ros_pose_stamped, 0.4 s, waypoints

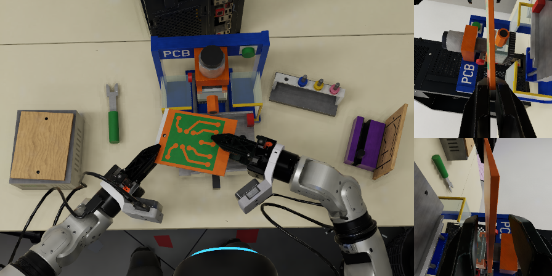R 285 -7 175, 38 91 -17, 7 15 99, 29. L 277 100 154, 75 -66 4, -8 -16 -98, 4. Camera 70 13 938, 28 0 -96, 0 -100 0
right_pose: {position: {x: 0.2851, y: -0.0066, z: 0.1752}, orientation: {x: 0.155, y: 0.748, z: 0.633, w: 0.125}}
right_gripper: {position: 0.0290}
left_pose: {position: {x: 0.2768, y: 0.0996, z: 0.1544}, orientation: {x: -0.338, y: 0.604, z: -0.681, w: 0.239}}
left_gripper: {position: 0.0040}

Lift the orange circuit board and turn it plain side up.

right_pose: {position: {x: 0.2862, y: -0.0048, z: 0.1722}, orientation: {x: 0.156, y: 0.749, z: 0.632, w: 0.124}}
right_gripper: {position: 0.0000}
left_pose: {position: {x: 0.2770, y: 0.0966, z: 0.1621}, orientation: {x: -0.327, y: 0.600, z: -0.689, w: 0.239}}
left_gripper: {position: 0.0000}
